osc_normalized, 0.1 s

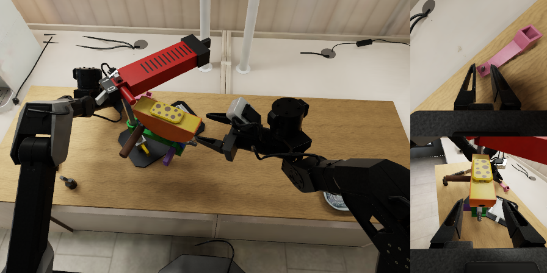R 382 19 263, 32 93 -19, 95 -32 3, 57. L 633 307 62, 73 -28 -62, -56 -76 -32, 21. Camera 40 -6 774, 53 4 -85, 7 -100 0

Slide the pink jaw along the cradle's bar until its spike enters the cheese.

[0.000, 0.000, 0.000, 0.000, 0.000, 0.000, -0.27, -0.001, 0.002, 0.001, 0.000, 0.000, 0.000, 0.55]
